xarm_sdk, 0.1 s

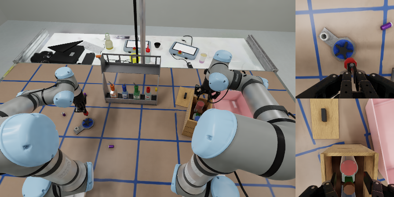R 495 -387 210, -1 1 -100, -27 -96 -1, 58. L 430 344 133, -1 -1 -100, 100 -4 -1, 7. Camera -110 -63 949, 63 1 -78, 4 -100 1
right.set_servo_cartesian([494.9, -386.7, 210.0, -179.6, 0.4, -15.9])
right.set_gripper_position(554)
left.set_servo_cartesian([429.7, 344.0, 133.2, -179.3, 0.5, 87.9])
left.set_gripper_position(64)

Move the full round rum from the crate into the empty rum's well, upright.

right.set_servo_cartesian([495.1, -387.0, 210.0, -179.7, 0.5, -15.9])
right.set_gripper_position(551)
left.set_servo_cartesian([411.1, 354.9, 122.0, -179.2, 0.4, 88.5])
left.set_gripper_position(4)
